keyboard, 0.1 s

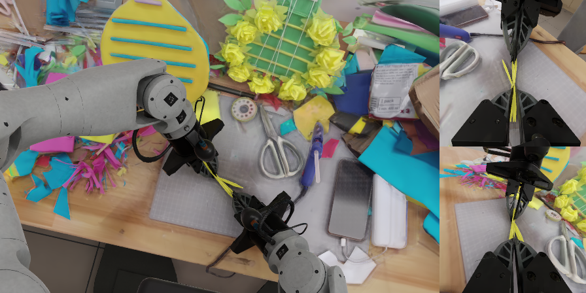R 31 1031 182, -48 57 67, 69 -23 69, 0. L -11 1045 226, 40 82 -41, -71 0 -70, 6. Camera 1058, 0 96 27, 100 0 0

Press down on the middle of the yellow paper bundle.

L> x6
